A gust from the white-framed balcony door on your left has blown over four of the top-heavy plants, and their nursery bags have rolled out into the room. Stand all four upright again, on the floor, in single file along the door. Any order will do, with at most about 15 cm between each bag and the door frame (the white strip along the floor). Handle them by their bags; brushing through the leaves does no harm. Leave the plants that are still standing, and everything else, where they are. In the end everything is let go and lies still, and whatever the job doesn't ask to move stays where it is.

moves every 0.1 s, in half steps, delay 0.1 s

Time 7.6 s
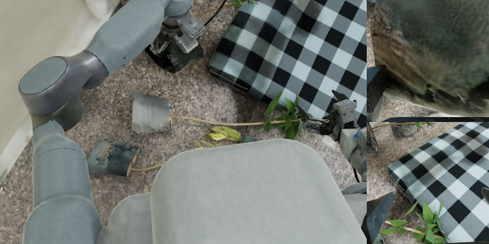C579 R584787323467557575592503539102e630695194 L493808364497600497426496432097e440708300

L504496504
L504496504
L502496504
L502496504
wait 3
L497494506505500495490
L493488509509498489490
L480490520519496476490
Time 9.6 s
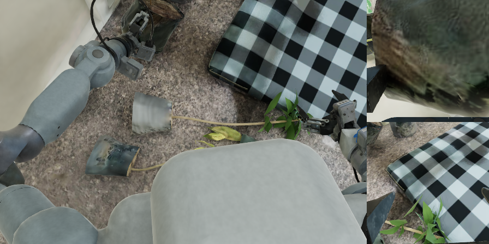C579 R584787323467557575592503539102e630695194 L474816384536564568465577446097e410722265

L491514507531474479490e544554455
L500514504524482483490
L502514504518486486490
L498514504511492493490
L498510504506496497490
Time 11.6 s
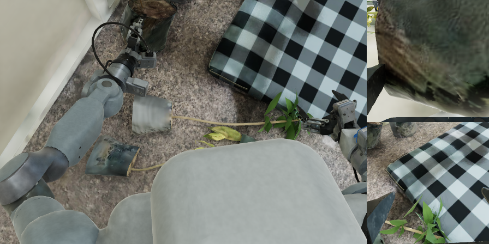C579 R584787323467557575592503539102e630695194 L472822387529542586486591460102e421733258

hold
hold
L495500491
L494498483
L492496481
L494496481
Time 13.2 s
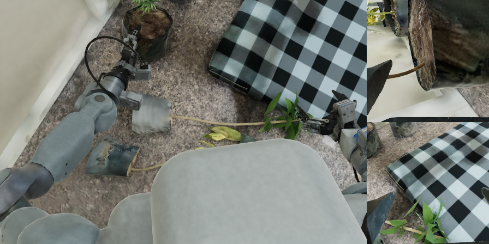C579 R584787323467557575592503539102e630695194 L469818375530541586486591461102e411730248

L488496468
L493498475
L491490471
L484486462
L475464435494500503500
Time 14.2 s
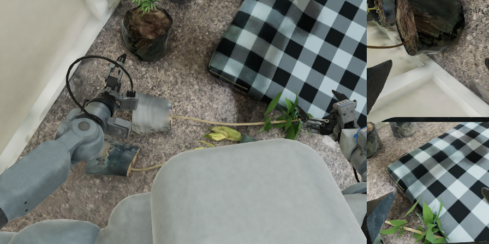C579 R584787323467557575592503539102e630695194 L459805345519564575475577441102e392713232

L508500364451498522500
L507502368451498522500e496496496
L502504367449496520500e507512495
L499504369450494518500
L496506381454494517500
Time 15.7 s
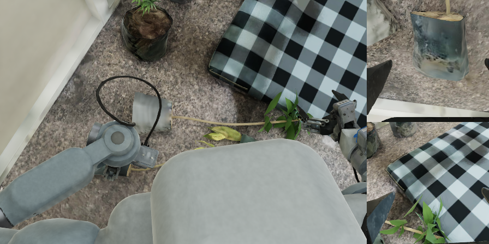C579 R584787323467557575592503539102e630695194 L457807287487599506469501405102e393714235

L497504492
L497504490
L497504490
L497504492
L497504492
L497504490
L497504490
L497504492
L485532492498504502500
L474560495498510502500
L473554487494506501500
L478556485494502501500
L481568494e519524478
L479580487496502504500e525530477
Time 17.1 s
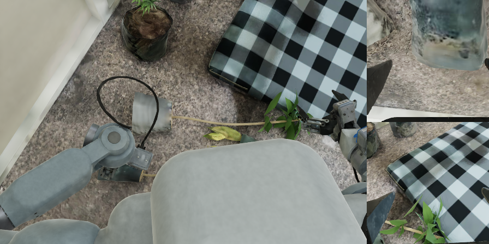C579 R584787323467557575592503539102e630695194 L454820289488599507463502407102e394716233

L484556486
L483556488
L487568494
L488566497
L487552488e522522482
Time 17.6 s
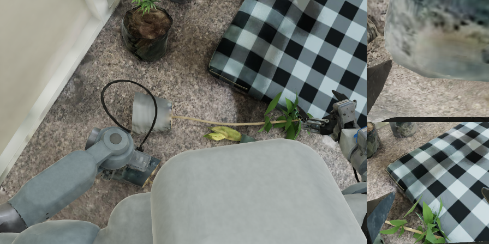C579 R584787323467557575592503539102e630695194 L451834290487599507463502407102e399721230

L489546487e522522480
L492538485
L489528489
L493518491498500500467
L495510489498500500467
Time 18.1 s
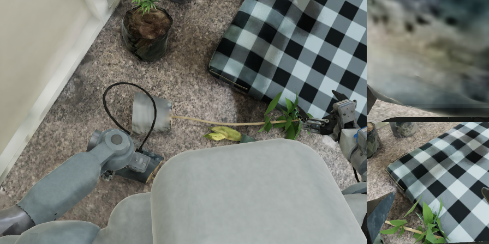C579 R584787323467557575592503539102e630695194 L450841290488599507462502407094e402725228

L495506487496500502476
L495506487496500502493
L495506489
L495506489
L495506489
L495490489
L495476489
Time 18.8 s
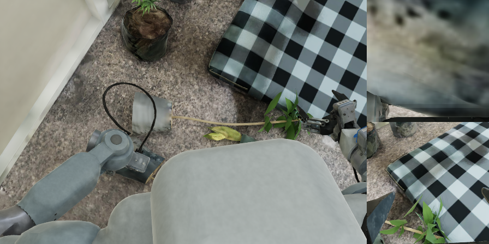C579 R584787323467557575592503539102e630695194 L450841289487599507462501407072e402725228

L497454492
L500442496e486486484
L500432500e484484484
L500500500
L500500500
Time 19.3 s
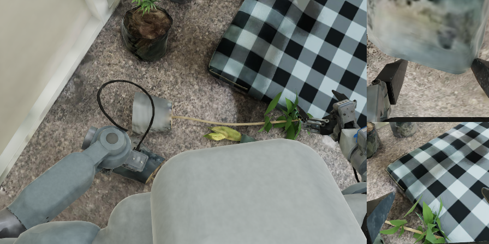C579 R584787323467557575592503539102e630695194 L450830289487599506462501407070e399722226

L497498490
L501490494
L496500496
L496500496
L496500496
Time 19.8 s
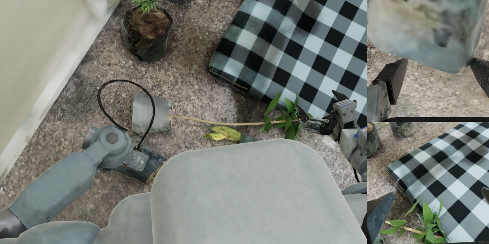C579 R584787323467557575592503539102e630695194 L450830289487599506462501407070e399722226

L496500496
L496500496500500502532
L496500496500500502532
L498500496498500500523
L499502494498500500506
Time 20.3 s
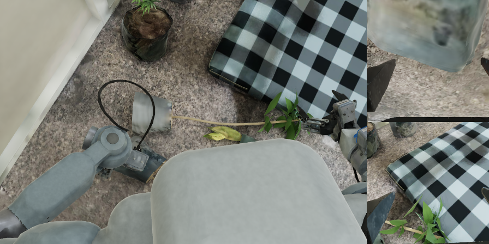C579 R584787323467557575592503539102e630695194 L450830289487599506462501407098e399722226

L496502496
L496502498
L496502498
L496472498
L496444498
L500430502
L504428502
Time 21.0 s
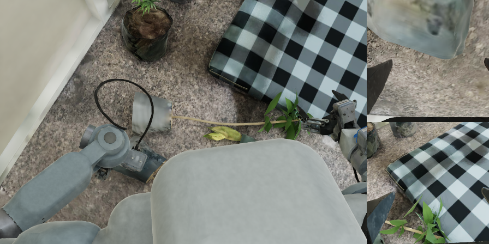C579 R584787323467557575592503539102e630695194 L449821288487599505462500407101e397720227

L534426486
L564426471500498500500
L555456474
L525486491
hold
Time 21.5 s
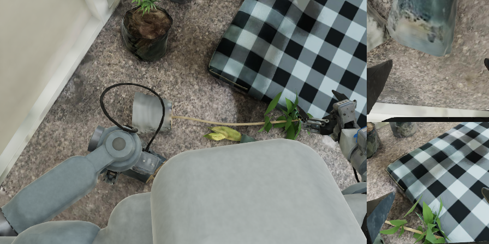C579 R584787323467557575592503539102e630695194 L457808285487599505463500407101e397719228

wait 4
L511502493500506502500
L525502491500512502500
L554502486500524500500
L566500484500534500500
L569498480498534498500
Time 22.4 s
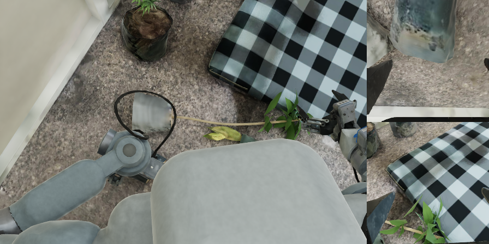C579 R584787323467557575592503539102e630695194 L463809283485599507452499412101e399721230

L560496485498530496500e509506545
L543496491500520498500
L533496494500514498500
L516498498500506498500
L508498499
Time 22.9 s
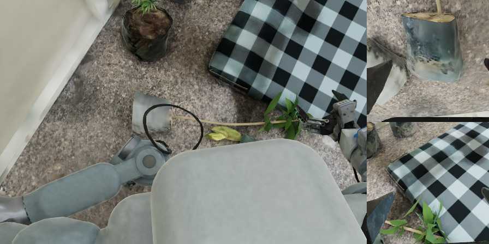C579 R584787323467557575592503539102e630695194 L474809280488599509437500423101e401722238

L504498500
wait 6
L491526509500502500500
L478552520
L474546513
L477550505
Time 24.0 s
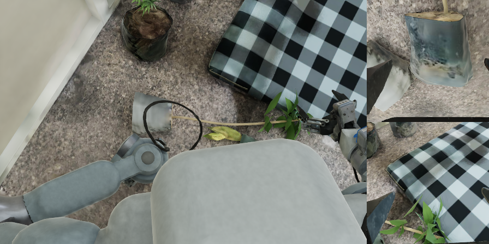C579 R584787323467557575592503539102e630695194 L472815283489599510436500423101e401723238

L485564504
L481578504
L486554498
L488554497
L492566501
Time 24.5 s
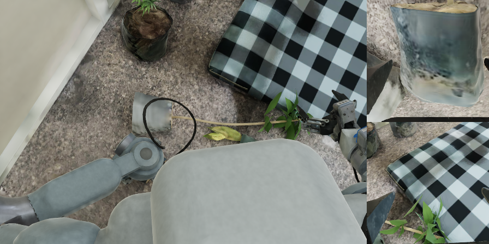C579 R584787323467557575592503539102e630695194 L470828285490599510436501423101e403725237

L488560497
L489546495
L494542497
L495536495
L495528495
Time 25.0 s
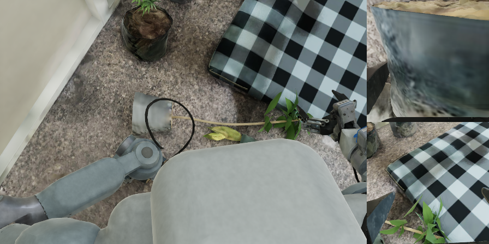C579 R584787323467557575592503539102e630695194 L468840286489599510436501423101e406727237

L498516496498502502468
L499508494498502500468
L498504496498502500473
L498504496500500500475
L496504496500500502476
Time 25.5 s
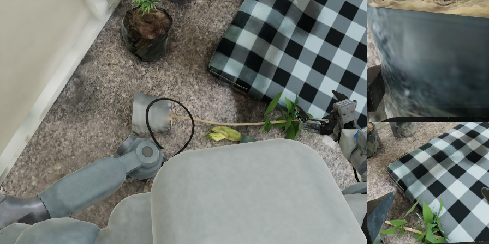C579 R584787323467557575592503539102e630695194 L468841286489599509435500424093e406728237

L496504496500500502476
L497504494
L497490494
L496474496
L500452498
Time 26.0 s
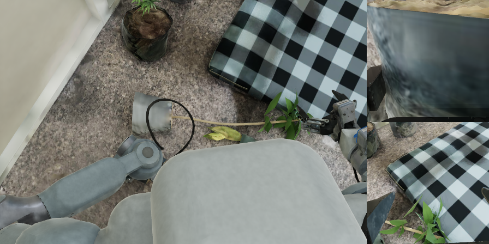C579 R584787323467557575592503539102e630695194 L467840284488599508436498424092e405727237

L507436507
L509424513
L507420513
L507448513
L509478511
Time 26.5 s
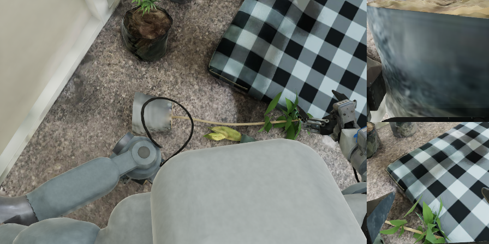C579 R584787323467557575592503539102e630695194 L467826284488599508436498424092e402724237

L503494508
L501494506
L501494506
L501494506
L503494506
L503494506
L501496506
L501496506
L501496506
L501496506
L501496506
L502498504
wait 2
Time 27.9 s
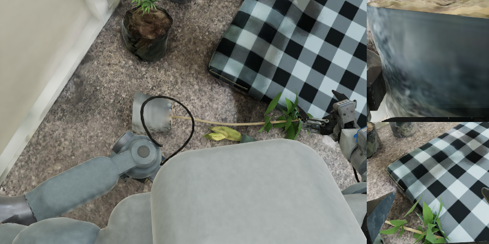C579 R584787323467557575592503539102e630695194 L468824285488599509435499424092e400722236

hold
L500496504500496496490
L497494506501490492490
L489488511502478482490
L484486512501468474490
L471482527502460468490
L464480536502456462490
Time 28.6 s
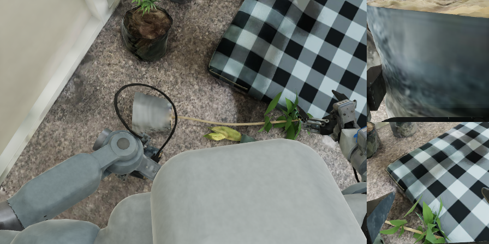C579 R584787323467557575592503539102e630695194 L467822287503600508451509413092e396717231

L452480547505456460490
L446486550505456460490
L441492554505456460490
L439496557505456458490
L438502561507458459490
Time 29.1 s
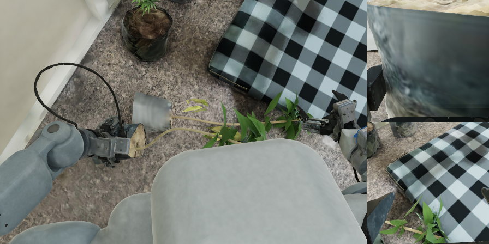C579 R584787323467557575592503539102e630695194 L457817301539589521499523403092e388706219

L438504563509458459490
L442508562509458459490
L446510562509456457490e529540477
L452514563511456457490e541556479
L452516563513456457490
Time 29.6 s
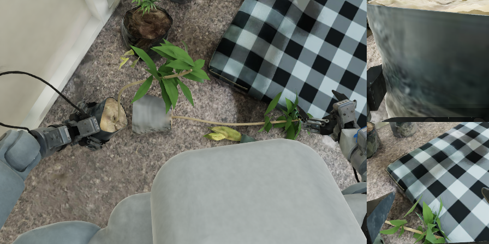C579 R584787323467557575592503539102e630695194 L448817316558569543539524411092e391709214

L455518555515456457490
L460520552515454459490
L467522542515454461490
L473520537514458463490
L479518526514462469490
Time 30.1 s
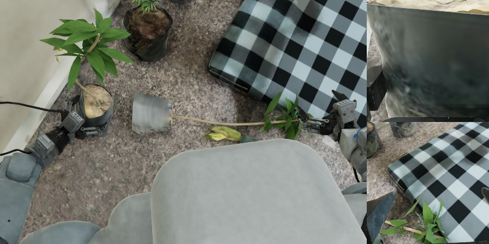C579 R584787323467557575592503539102e630695194 L441822328555538574578509438092e407726212

L480514520513466473490e573552498
L484516512510474481490e564544500
L485518506508480487490
L486518502505488495490
L489514507504494498490
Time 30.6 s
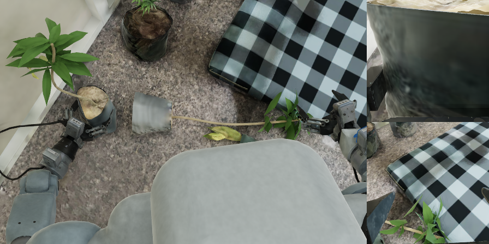C579 R584787323467557575592503539102e630695194 L439828330544526586589500454092e420736213

L489506505
L488508497e522512503
L489508491e523512497
L487510488
L491508489498498500514
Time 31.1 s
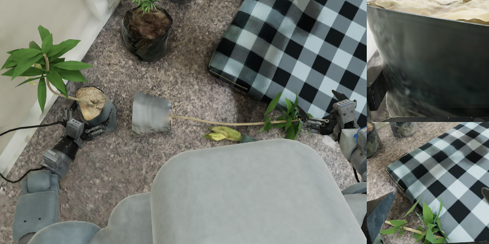C579 R584787323467557575592503539102e630695194 L438829331544524587589501454092e424738215

L493506491498498500510
L497504494500500500508
L497508492
L497510492
L497508492
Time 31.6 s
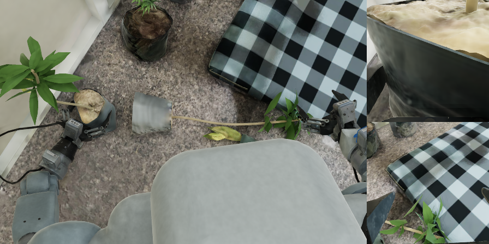C579 R584787323467557575592503539102e630695194 L438829331544523587589501455101e424739215

L497510492
L499508492
L499506494
L499506494
L499506494
L499506494
L499506494
L499506494
L499506494
L498504496
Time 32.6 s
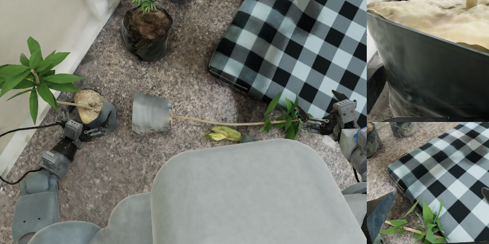C579 R584787323467557575592503539102e630695194 L438829330544524587589501455101e424739216

L500502496
hold
hold
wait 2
L497498494
L493494487
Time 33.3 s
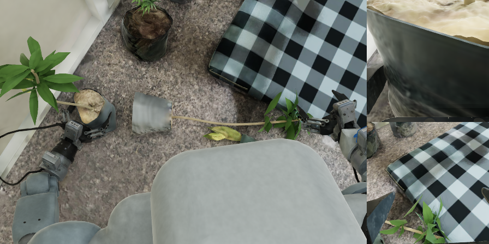C579 R584787323467557575592503539102e630695194 L438829329544524587589501455101e424738214

L483482470
L477472459
L469460440498502502500e490472428
L464450429498504504500e488464416
L464432433494518519500
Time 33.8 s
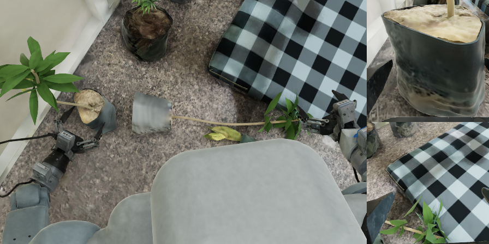C579 R584787323467557575592503539102e630695194 L433824319545526586589501454101e420733204

L471422442486536533500
L493418471486542537500
L517434490484542536500e427418483
L544450505482542536500e443440507
L550458520482540536500
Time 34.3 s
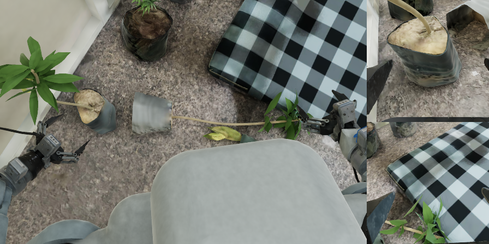C579 R584787323467557575592503539102e630695194 L430810308556556561565515426101e402713195

L571466529482540536500
L585476534481540538500
L600482536481540538500
L610484541479540538500
L620488540479538538500
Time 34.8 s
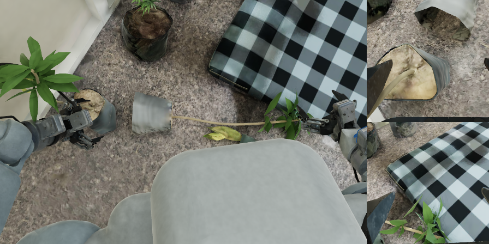C579 R584787323467557575592503539102e630695194 L448808313544586527530514406101e395712213

L628490541484536536500
L623494533484534534500
L612496525484532534500
L584496520489524529500
L563498513491520523500
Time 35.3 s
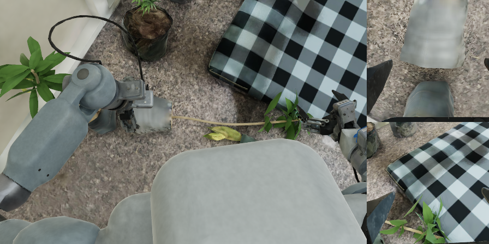C579 R584787323467557575592503539102e630695194 L473807319521598505503504400101e403724242

L533502508494512517500
L521500507497508510500
L505500505497504506500
hold
hold
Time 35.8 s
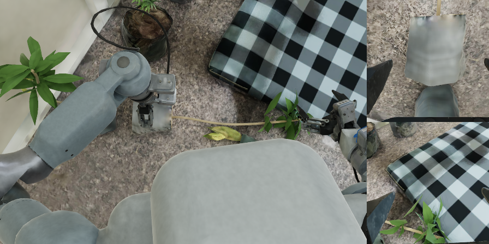C579 R584787323467557575592503539102e630695194 L480807320510599499494500400101e410726256

hold
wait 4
L495530495501498506500
L491560491502498514500
L496548485499500510500
L499548488497500506500
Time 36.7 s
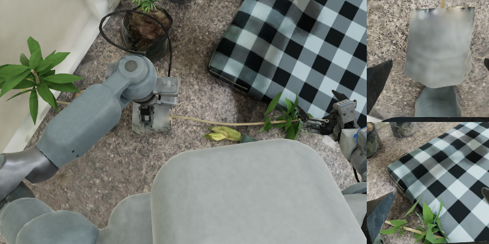C579 R584787323467557575592503539102e630695194 L479815320504600500495500400101e413728257

L496560500499500508500
L499578492499500510500
L499550492499500506500
L497550492499500508500
L496562500501500512500
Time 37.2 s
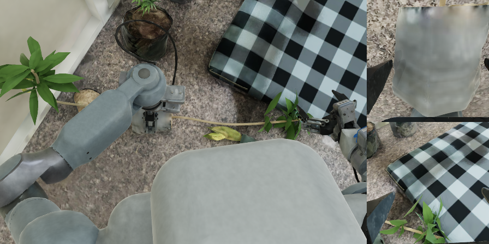C579 R584787323467557575592503539102e630695194 L478827320498600501495501400101e418732257

L499550490497500510500e539526493
L497536492497500508500e532522486
L498532496499498506500
L501530494
L499526494
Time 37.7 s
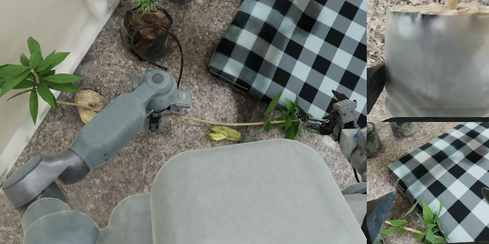C579 R584787323467557575592503539102e630695194 L478837320490600501495500400101e426736257

L498514496500500502460e516512488
L498506496500500502460e511510489
L505502495498500500464
L502504496498500498470
L502504496498500498471
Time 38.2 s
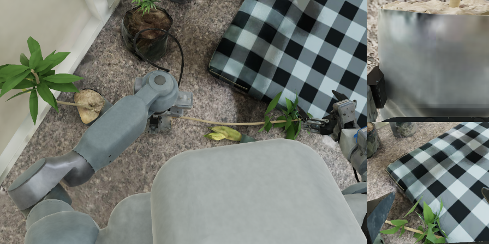C579 R584787323467557575592503539102e630695194 L477839320489599501495500400085e428738255

L503504494500500500471
L503504494
L503488494
L502474496
L502452498
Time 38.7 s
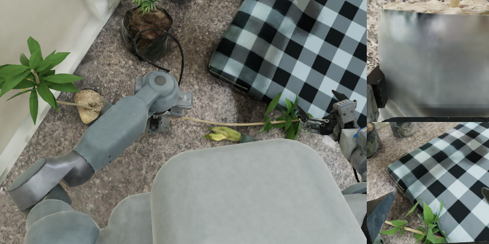C579 R584787323467557575592503539102e630695194 L477838319488599500495499400084e428737255

L505434511e487496494
L508420519e486494496
L512416516
L509446511
L506472519
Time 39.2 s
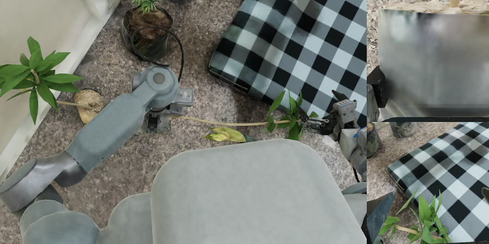C579 R584787323467557575592503539102e630695194 L477824317488599499495498400083e424736255

L503490510
L501492508
L503490508
L503490508
L503490508
L503492508
L503492508
L503494508
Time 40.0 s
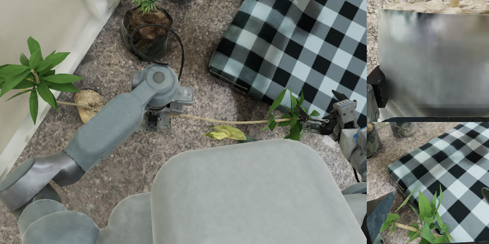C579 R584787323467557575592503539102e630695194 L477823318488599500495499400083e423735255

L503494508
L503494508
L503494508
L501492506505496495490
L500494504505492491490
L495496489510480483490
L492498479515470476490
L493496457518460466490
